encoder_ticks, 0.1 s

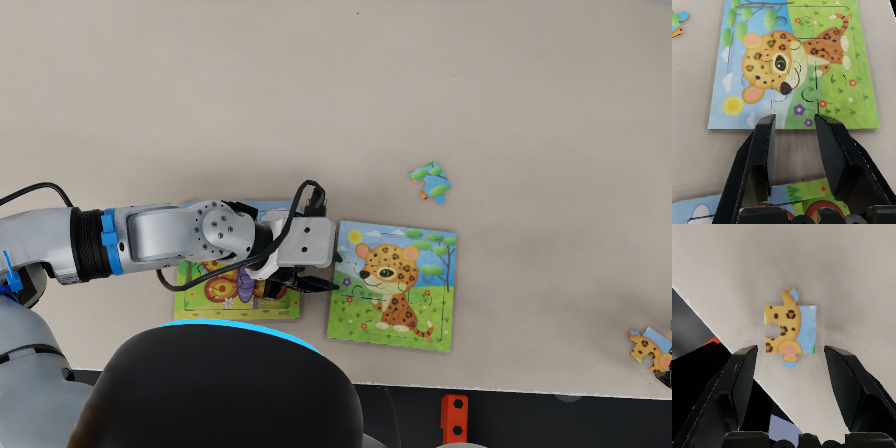R joints -49 -90 101 58 66 -33 71, 172 -412 25, 16 26 -95, 84 -55 -1, 51. L joints -61 54 -72 -21 -52 30 -21, 215 -18 27, 2 -74 -67, -100 -3 1, 29. Camera 64 -44 672, 31 4 -95, 14 -99 0
1493,1023,3200,2706,2798,1667,2861,51,1358,2666,1231,1807,1454,2387,1811,29

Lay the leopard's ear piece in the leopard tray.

1506,1042,3199,2730,2808,1655,2865,51,1375,2650,1217,1833,1480,2366,1810,30
